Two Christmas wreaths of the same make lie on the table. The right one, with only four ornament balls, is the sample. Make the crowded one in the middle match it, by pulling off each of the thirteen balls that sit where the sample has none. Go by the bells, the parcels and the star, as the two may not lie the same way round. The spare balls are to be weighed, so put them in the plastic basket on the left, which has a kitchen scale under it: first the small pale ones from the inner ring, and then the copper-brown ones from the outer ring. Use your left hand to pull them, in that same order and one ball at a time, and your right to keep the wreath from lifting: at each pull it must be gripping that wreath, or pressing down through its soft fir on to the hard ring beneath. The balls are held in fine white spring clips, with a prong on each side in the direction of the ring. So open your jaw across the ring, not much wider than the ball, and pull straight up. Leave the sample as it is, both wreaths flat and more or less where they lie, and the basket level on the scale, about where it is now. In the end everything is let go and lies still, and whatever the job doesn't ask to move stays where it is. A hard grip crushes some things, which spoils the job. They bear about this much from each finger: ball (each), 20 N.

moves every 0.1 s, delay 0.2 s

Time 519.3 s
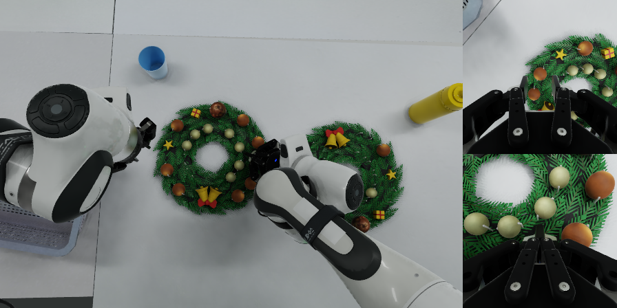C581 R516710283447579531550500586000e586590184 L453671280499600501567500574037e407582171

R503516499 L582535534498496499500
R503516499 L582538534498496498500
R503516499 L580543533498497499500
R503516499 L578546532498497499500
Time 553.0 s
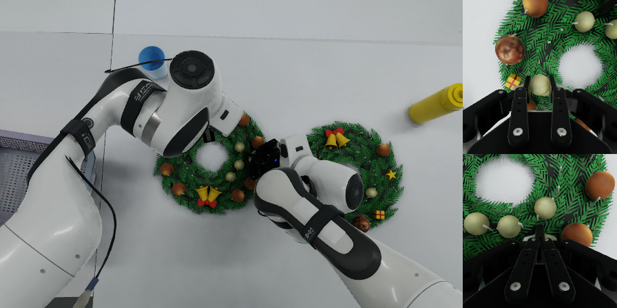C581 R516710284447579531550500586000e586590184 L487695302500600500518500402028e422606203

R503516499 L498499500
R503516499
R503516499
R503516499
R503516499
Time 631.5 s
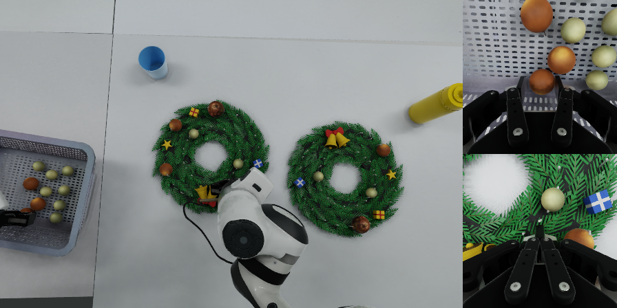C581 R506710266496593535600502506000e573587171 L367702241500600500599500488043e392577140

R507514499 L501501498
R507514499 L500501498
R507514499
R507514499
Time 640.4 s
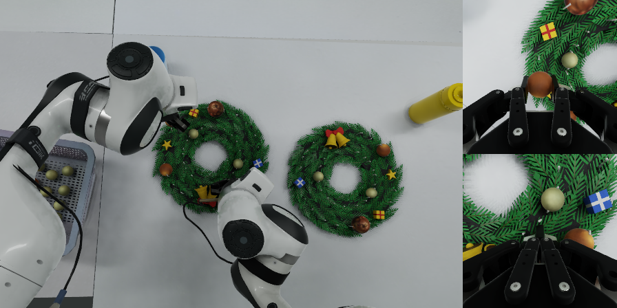C581 R506710266496593535600502506000e573587171 L464694304500600499577500437034e417598197

R507514499
R507514499
R507514499
R507514499
R507514499
R507514499
R507514499
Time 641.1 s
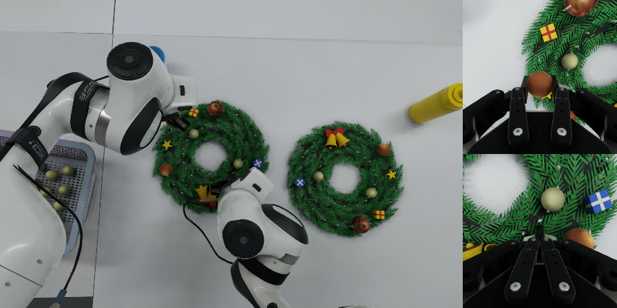C581 R506710266496593535600502506000e573586171 L464693304500600500577500437034e417598197

R507503499 L498492499
R507493499 L495484498
R507471499 L482470494
R507449499 L469458489
R505442503500492501500 L448451481
R502441505501482503500 L432450474
R502454510502472506500 L421457467
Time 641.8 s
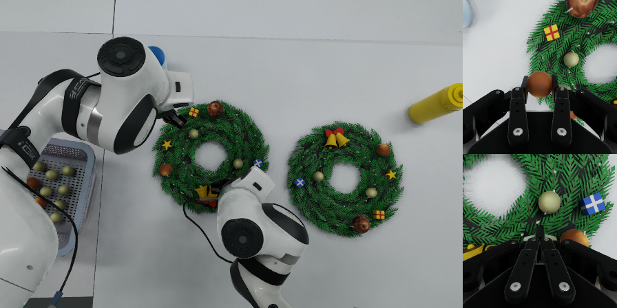C581 R507705267498593536600501505000e575586170 L461687305501600501578500437034e415596195

R503469514503466507500 L417464462
R503481517504465508500 L417472458
R504489512504473506500 L442483464
R501491511504474505500 L443486464
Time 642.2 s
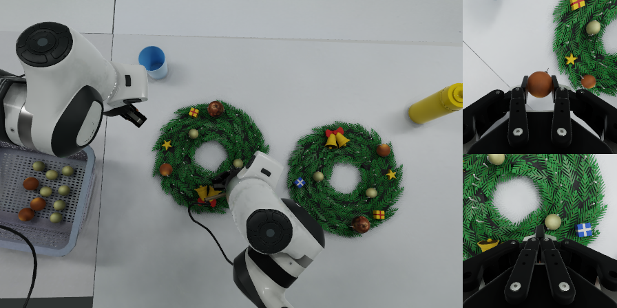C581 R505693273483592536595506530000e580583167 L440674302500600502578501437034e408589187

R498492507503480504500 L464492471
R495493510503477505500 L453492470
R495494510503481504500 L465494475
R493494518504475506500 L450492471
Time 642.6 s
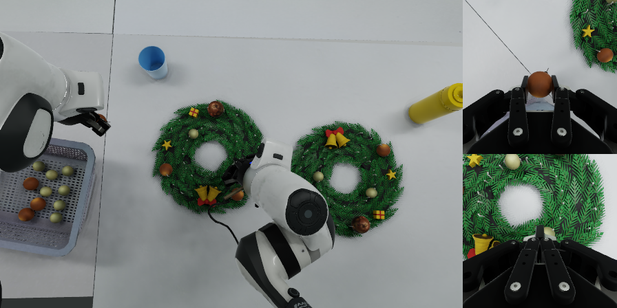C581 R507691277470589533584509553000e582583169 L424670296500600501578501437034e403584178

R491494523504472507500 L439493468
R489494521503475507500 L450494471
R488494525503471507500 L443494468
R486494526504468509500 L439498466
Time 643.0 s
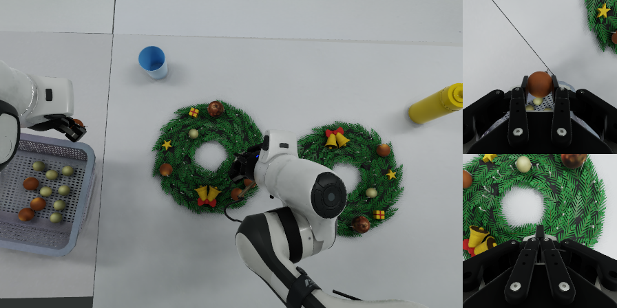C581 R508691281460587529571509570000e583584172 L410669292500600501578501437034e400582174

R483493528504463510500 L430502464
R483493531505461512500 L424509462
R482494533505460513500 L423514463
R481495534505459514500 L428526465
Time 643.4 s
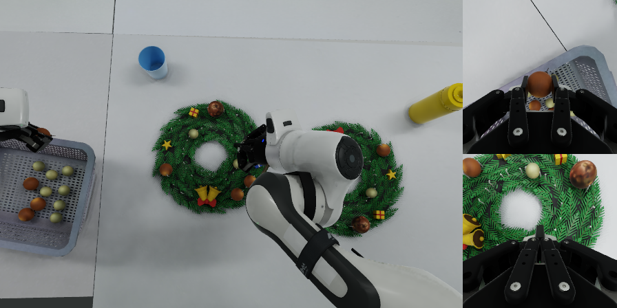C581 R508692287449584518546509588000e585588180 L391669286500600500578500437034e397580169

R479496534505459514500 L433535467
R479497534505459515500 L447547472
R480499534506459514500 L458555476
R482501528506464513500 L475556484
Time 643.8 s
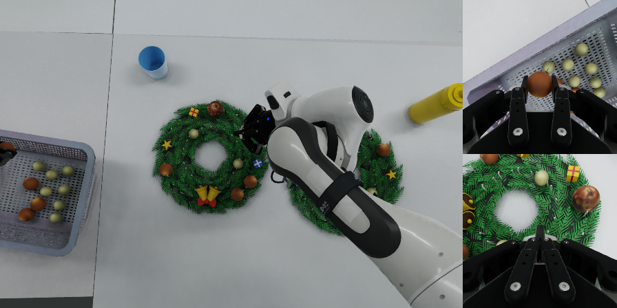C581 R507693296438579499508508599000e587596193 L368676279500600500578500437034e393580166

R484502523505469512500 L487555490
R485499515504479509500 L495546494
R487493508503486507500 L498537497
R488488502502491505500 L498527497
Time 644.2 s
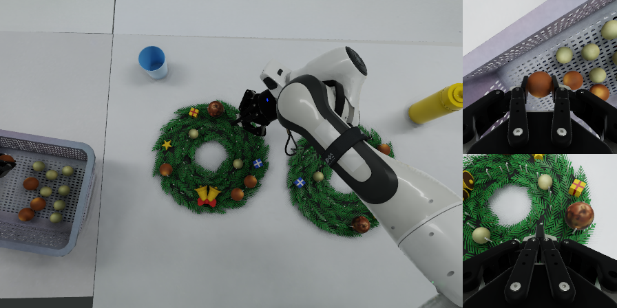C581 R505697303435574481477504597000e588610207 L360692275500600500578500437034e392580168

R490484497502493504500 L498520497
R492483495502494504500 L498513496500501500508
R492484494501494503500 L499509496500501500508
R495488495501495503500 L499505496500500500508
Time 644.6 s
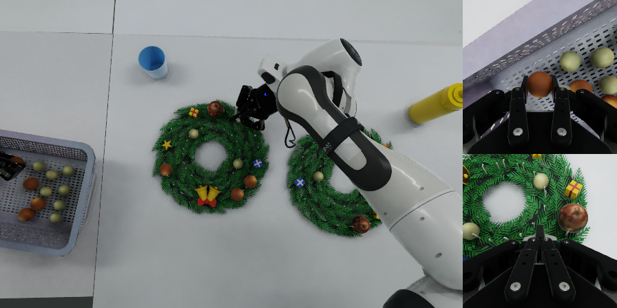C581 R504698306434572479472502596000e588617211 L360700275500600500578500437034e392582173

R498492497500497502500 L499504496
R500497498 L499503496
L499503496
L499503496
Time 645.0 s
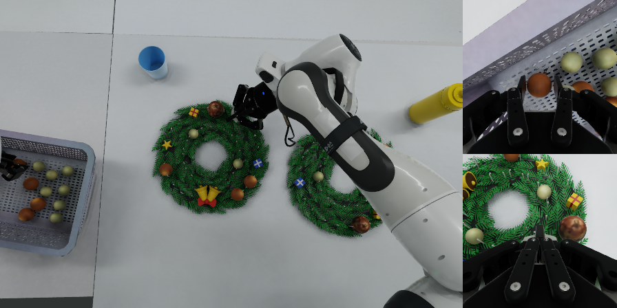C581 R502694305433571477467500594000e588616211 L359701275500600500578500437042e392582173

R499502499 L499503496
R499502499 L499503496
R499502499 L499501497
R500502500 L499500498
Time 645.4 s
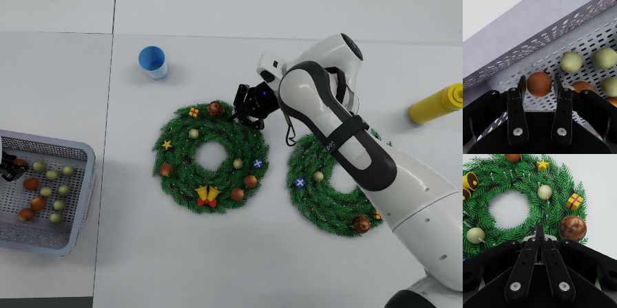C581 R502694305433571476467500594000e588616211 L359702274500600500578500437042e392582173

hold
hold
hold
hold
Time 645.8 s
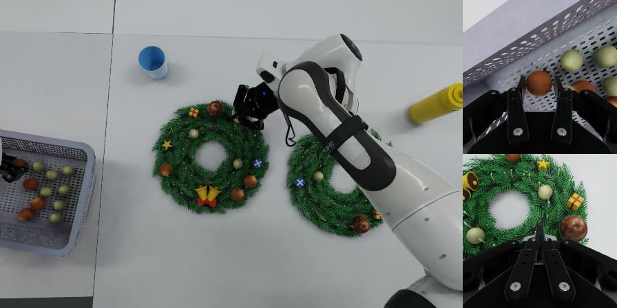C581 R502694304433571476467501594000e588617211 L359702274500600499578500438042e392582173

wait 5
R500505500 L501488500
R500510500 L501478500
R500519500 L508459499
R500527500 L516444497
R500530500 L537442496
R499530500 L555445494
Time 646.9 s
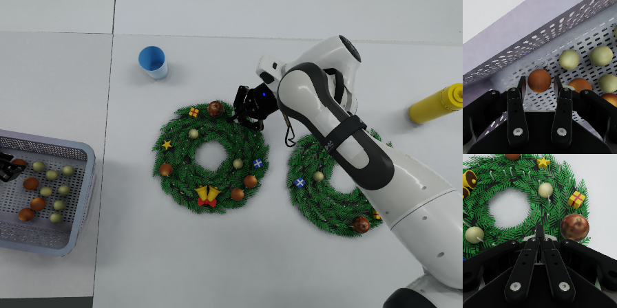C581 R502697304433570476467501594000e588618211 L360697274500600501578501437042e392581170

R499525500 L571458493498497502500
R498520500 L578470492497497503500
R498515500 L579481490497497503500
R497512500 L577488489497497504500
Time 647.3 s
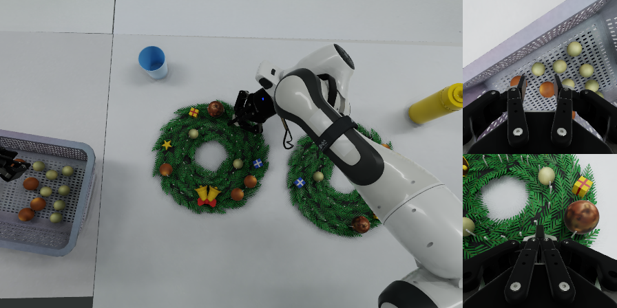C581 R503705304433570476467502595000e588621213 L377681274503600502577499437042e394578161

R497510500 L576492488497497504500
R498510500 L575494488498497504500
R498510500 L576495488498497504500
R499511501 L576497488498497504500
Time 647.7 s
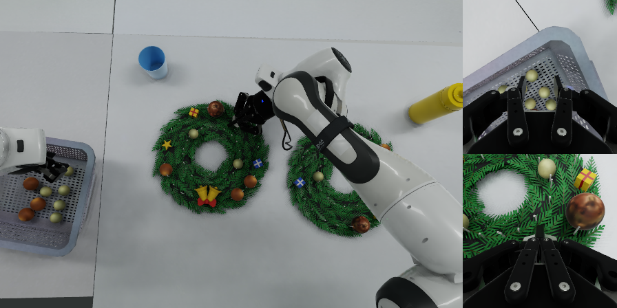C581 R503708304433570476467502595000e588622214 L403677273503600502578499437042e398578157

R499512501 L576498489498497503500
R500515501 L576499491498496503500
R500515501 L577501494498496503500
R500515501 L579503498498496503500
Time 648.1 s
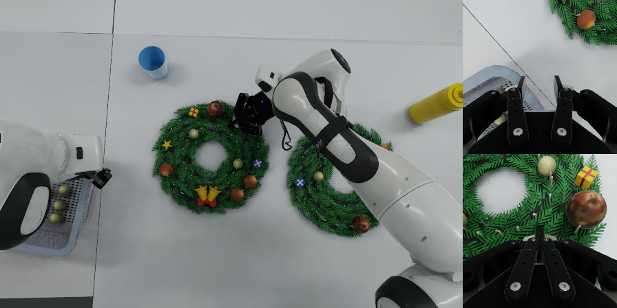C581 R503709304433570476467502594000e588622214 L428676270502600502578499438042e401578156

R500515501 L581506501498496503500
R500515501 L582510504497496503500
R500515501 L582513506497497503500
R500515501 L582515507497497503500
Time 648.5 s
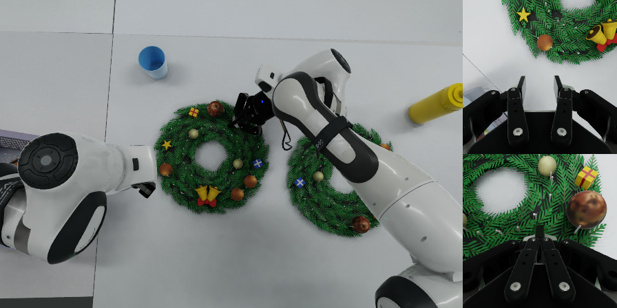C581 R503709304433570476467501594000e588622214 L452676265503600502579499439042e404578158

R500515501 L582517508498497504500
R500515501 L582519508498497504500
R500515501 L582522508499497504500
R500515501 L582525508499496504500
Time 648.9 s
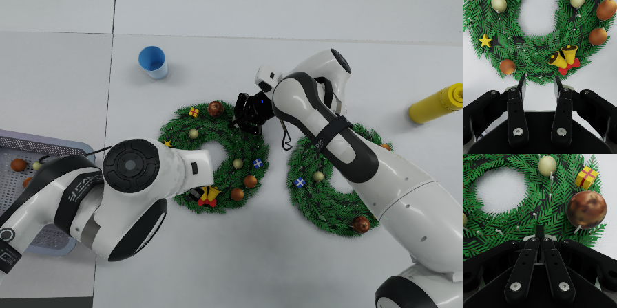C581 R503709304433570476467501594000e588622214 L477679263504600501580498440042e410581167

R500515501 L580530509499496504500
R500515501 L578535509499496504500
R500515501 L564543510499497505500
R500515501 L551549511499497505500
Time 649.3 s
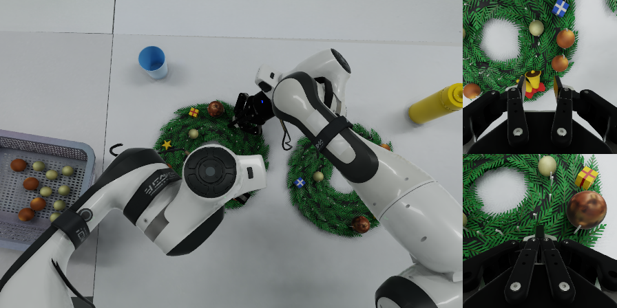C581 R503709304433570476467501594000e588622214 L502684262504600500580497441042e419587177

R500515501 L530549512500497505500
R500515501 L516545513501497504500
R500515501 L507538513502497503500
R500515501 L503531511502497503500
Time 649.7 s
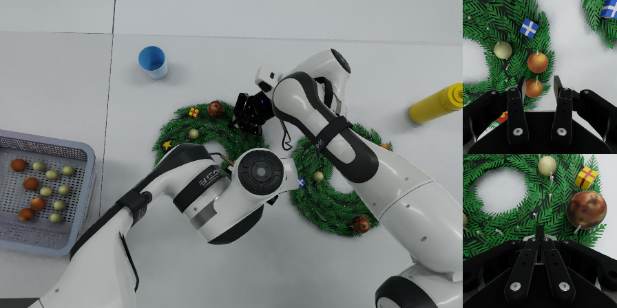C581 R503709304433570476467501594000e588622214 L516697261502600498581497441042e428594186

R500515501 L501525510503497503500
R500515501 L500523509503497503500
R500515501 L500518508503498504500
R500515501 L499516506502498504500
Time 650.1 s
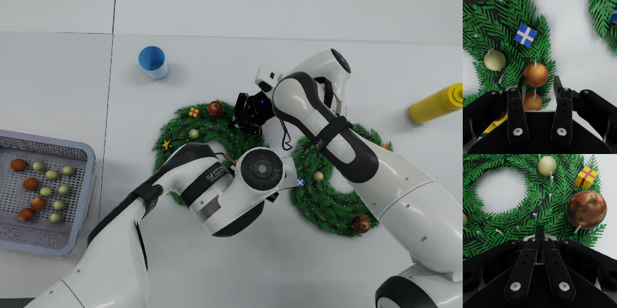C581 R503709304433570476467501594000e588622214 L517704262503600498581496441042e430598190

R500515501 L499513506502498504500
R500515501 L500511506503498503500
R500515501 L500510506503498503500
R500515501 L500510506503498503500
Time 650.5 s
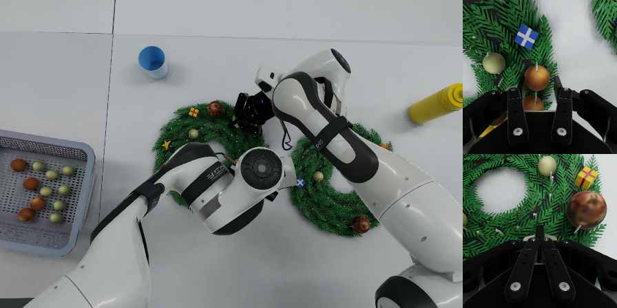C581 R503709304433570476467501594000e588622214 L517706262503600497581496441042e430599190

R500515501 L500509505502498503500
R500515501 L501507504
R500515501 L502503503
R500515501 L502499503
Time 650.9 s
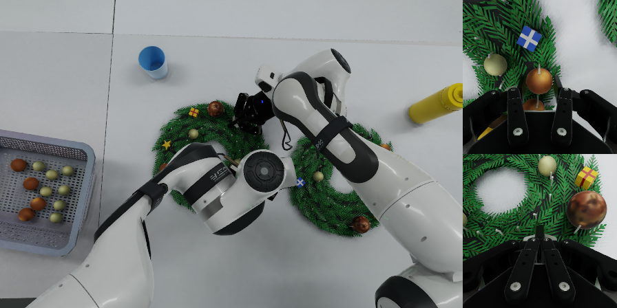C581 R503709304433570476467501594000e588622214 L517708263500600499582499443042e431599191

R500515501 L502497503
R500515501 L500497502
R500515501
R500515501
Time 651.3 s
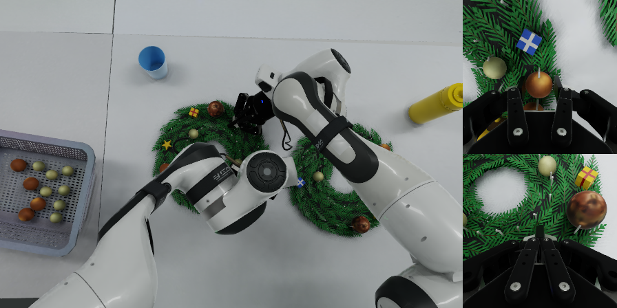C581 R503709304433570476467501594000e588622214 L517709264500600500582500443042e432600191

R500515501 L499501498
R500515501 L499501498
R500515501 L499501498
R500515501
R500515501
R500515501
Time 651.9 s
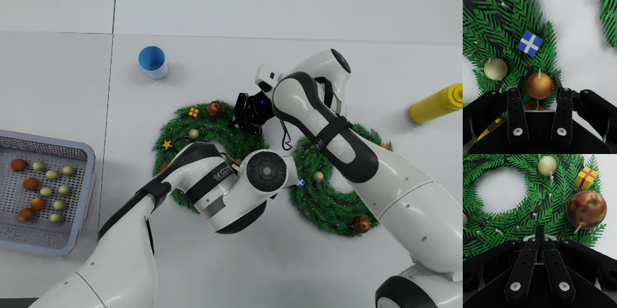C581 R503709304433570476467501594000e588622214 L517709264500600500582500443042e432600191

R500515501
R500515501
R500515501
R500515501 L500499500500500500491
R500515501 L500499500500500500491
R500515501 L500499500500500500492
R500515501
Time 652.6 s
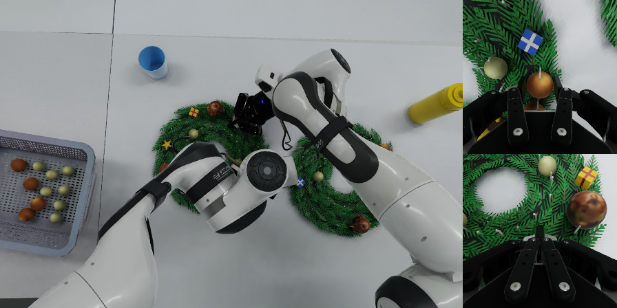C581 R503709304433570476467501594000e588622214 L517709264500600500582500443038e432600191

R500515501
R500515501
R500515501
R500515501
R500515501
R500515501
R500515501 L500497500
R500515501 L500494500
R500515501 L500490500
R500515501 L500485500
R500515501 L500477500
R500515501 L500470500
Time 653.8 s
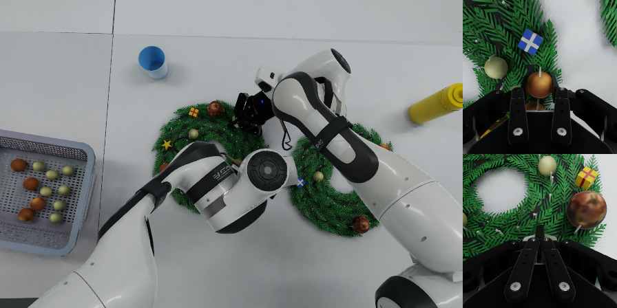C581 R503709304433570476467501594000e588622214 L517708264499600500582500443034e432600191

R500515501 L500459499
R500515501 L500452499
R500515501 L500463499
R500515501 L499478497
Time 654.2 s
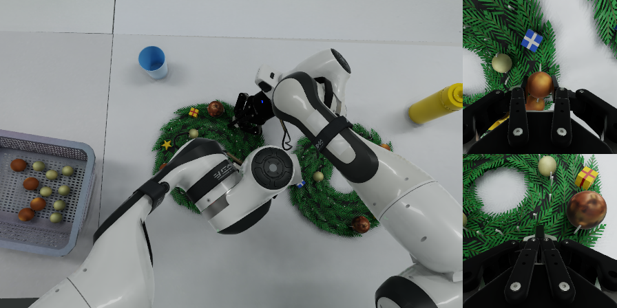C581 R503709304433570476467501594000e588622214 L517701264498600500582501443034e431599190

R500515501 L499492495
R500515501 L499500494
R500515501 L500502494
R500515501 L500502494
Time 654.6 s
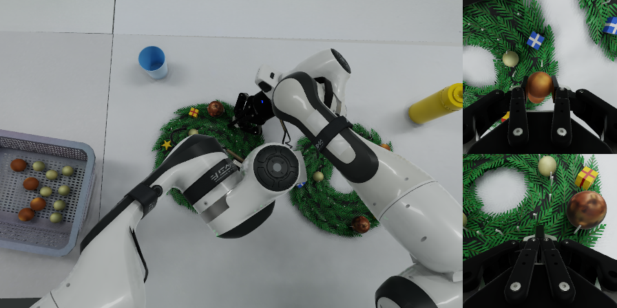C581 R503709304433570476467501594000e588622214 L517693265498600502582502443034e430597188

R500515501 L500502495
R500515501 L499501496
R500515501 L499500498
R500515501
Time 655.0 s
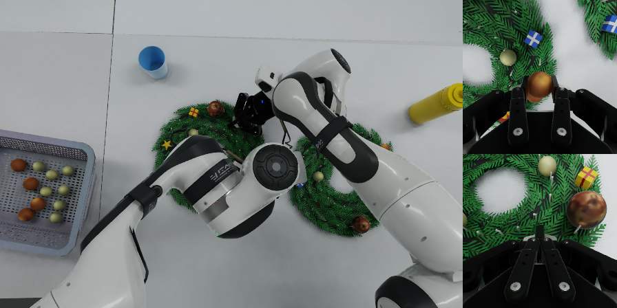C581 R503709304433570476467501594000e588622214 L517693264499600500583501444034e430597188

R500515501 L498498500
R500515501 L499498501
R500515501 L499498500
R500515501
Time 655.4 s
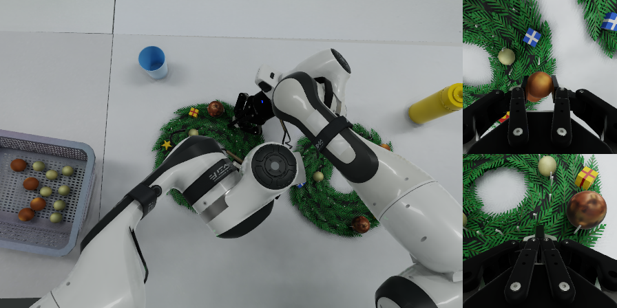C581 R503709304433570476467501594000e588622214 L517694264499600499582500443034e430597188

R500515501
R500515501
R500515501
R500515501
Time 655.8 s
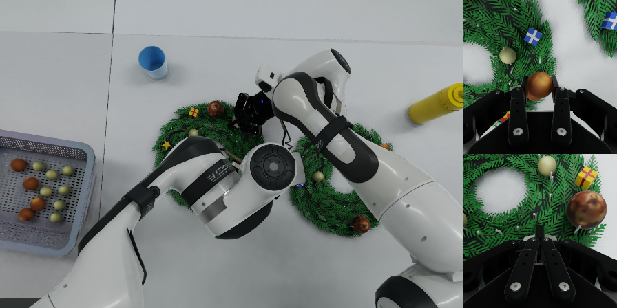C581 R503709304433570476467501594000e588622214 L517693264499600500582500443034e430596188

R500515501
R500515501
R500515501
R500515501 L499493501
R500515501 L497485500
R500515501 L483472499
R500515501 L469462498
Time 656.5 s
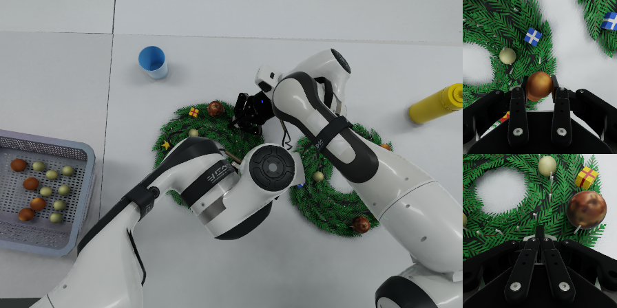C581 R503709304433570476467501594000e588622214 L517693264500600500582500443034e429595187

R500515501 L446459495
R500515501 L429459491
R500515501 L417466488
R500515501 L411472485
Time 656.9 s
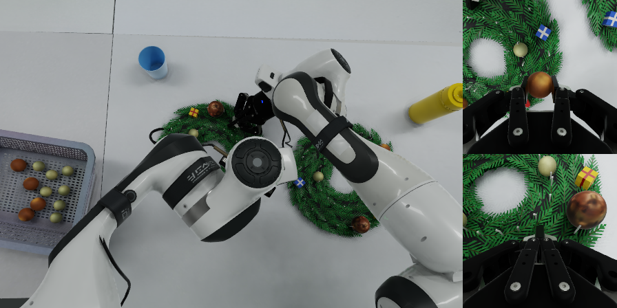C581 R503709304433570476467501594000e588622214 L510684265502600501582499443034e424591183

R500515501 L409479484
R500515501 L409484484
R500515501 L410488485
R500515501 L412490486
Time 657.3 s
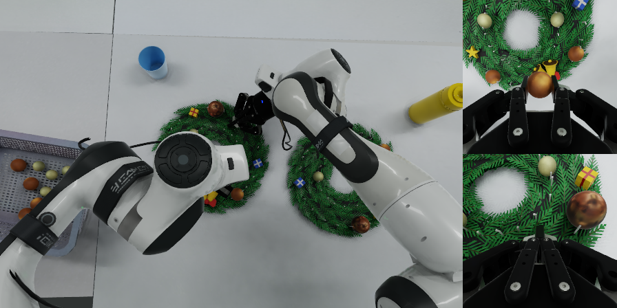C581 R503709304433570476467501594000e588622214 L485675264501600500582500443034e413583171

R500515501 L414491487
R500515501 L415492488
R500515501 L417494489
R500515501 L417496489
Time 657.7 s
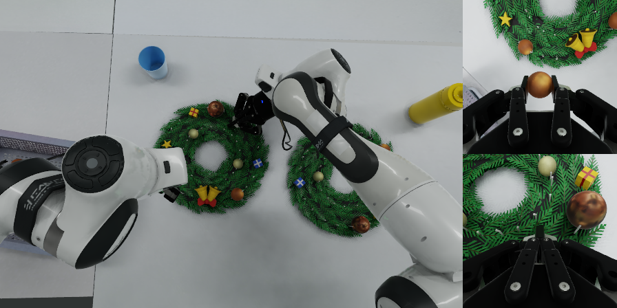C581 R503709304433570476467501594000e588622214 L458673262499600499582500443034e405578158

R500515501 L418498490
R500515501 L419499491
R500515501 L419501492
R500515501 L419502493
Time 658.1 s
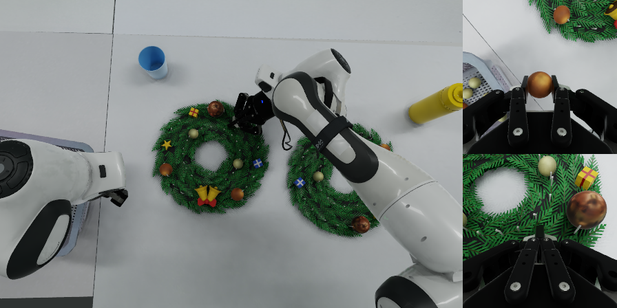C581 R503709304433570476467501594000e588622214 L432672259499600499583500444034e400577149

R500515501 L418504494
R500515501 L416505494
R500515501 L415508495502502503500
R500515501 L414511495501502503500
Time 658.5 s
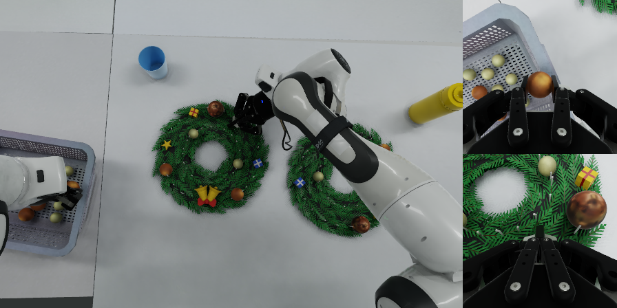C581 R503709304433570476467501594000e588622214 L408674257502600499583497444034e396577143

R500515501 L415515496501502503500
R500515501 L416519496501501504500
R500515501 L421527498501501504500
R500515501 L426535500500501504500
